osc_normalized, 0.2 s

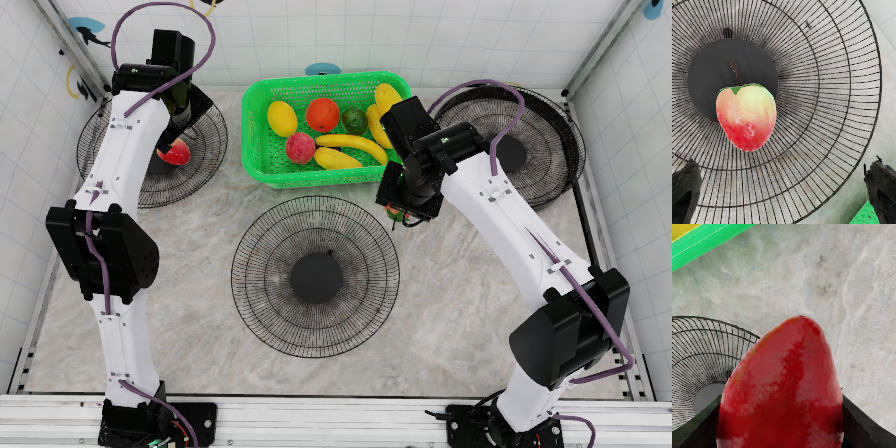R 361 -116 164, 21 11 -97, -29 -94 -17, 47. L 538 309 156, 41 29 -86, 77 -62 16, 86. Camera -1 -5 857, 42 0 -91, 1 -100 0

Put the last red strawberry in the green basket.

[0.004, 0.003, -0.001, 0.000, 0.000, 0.000, 0.93, -0.003, 0.078, -0.033, -0.038, 0.042, 0.074, -0.90]
